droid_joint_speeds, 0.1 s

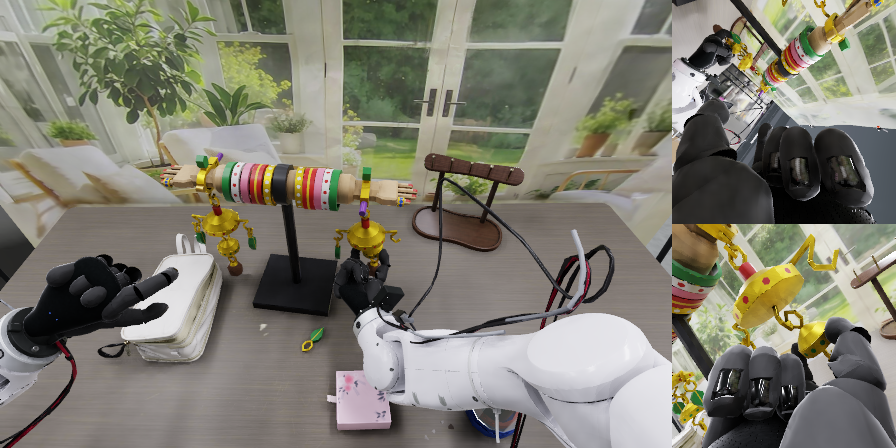R joints -34 -79 -33 -50 -143 6 52, 604 -77 138, 83 -44 33, -51 -85 14, 42, tips -26 -124 208, -13 -173 204, -10 -117 108, 4 -115 106, 15 -113 97. L joints 89 -23 -58 -88 74 -1 79, 395 232 281, 48 -73 -48, 20 -44 87, 48, tips -29 129 200, -12 177 193, -8 129 111, 4 125 96, 20 119 86. Camera 87 -21 690, 73 2 -68, 2 -100 -1

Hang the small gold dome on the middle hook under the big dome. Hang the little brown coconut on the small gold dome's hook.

[0.01, 0.02, 0.00, -0.03, 0.00, -0.01, 0.01, 0.65, 0.000, 0.000, 0.000, 0.000, 0.000, 0.000, 0.000, 0.000, 0.000, 0.000, 0.000, 0.000, 0.000, 0.000, 0.000, 0.00, 0.00, 0.00, 0.00, 0.00, 0.00, 0.00, 0.46, 0.000, 0.000, 0.000, 0.000, 0.000, 0.000, 0.000, 0.000, 0.000, 0.000, 0.000, 0.000, 0.000, 0.000, 0.000]
